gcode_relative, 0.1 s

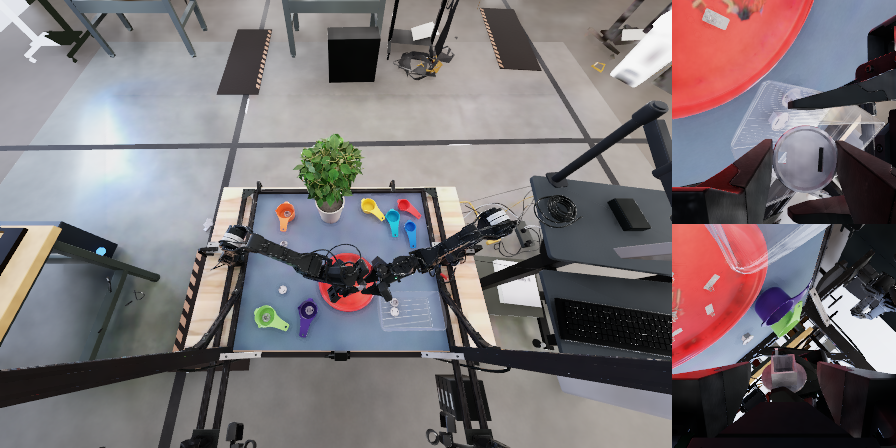R -140 -84 140, -32 87 -38, -75 1 66, 51. L -138 -74 144, -9 -70 -70, 49 -65 58, 33. Camera -301 19 1035, 43 0 -90, 0 -100 0

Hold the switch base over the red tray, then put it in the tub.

T1 G91 G1 X0.0 Y0.0 Z0.0 A-0.1 B0.0 C0.1 S9.2
T2 G91 G1 X0.0 Y0.0 Z0.0 A0.0 B0.0 C0.0 S0.0
